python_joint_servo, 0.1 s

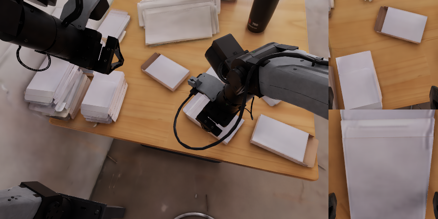R joints 38 114 83 -49 -6 -22, 315 -43 42, 8 19 -98, 87 -50 -3, 97. L joints -13 79 80 -60 0 0, 328 231 232, 50 -12 -86, -23 -97 0, 97. Camera 63 1 546, 43 18 -88, 20 -98 -10
right.servo_j([0.662, 1.998, 1.455, -0.849, -0.100, -0.378])
right.gripper.move(0.097)
left.servo_j([-0.234, 1.381, 1.402, -1.056, -0.005, -0.005])
left.gripper.move(0.097)

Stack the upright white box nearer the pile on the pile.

right.servo_j([0.634, 1.937, 1.588, -0.967, -0.103, -0.382])
right.gripper.move(0.098)
left.servo_j([-0.284, 1.434, 1.408, -1.032, 0.066, 0.122])
left.gripper.move(0.098)
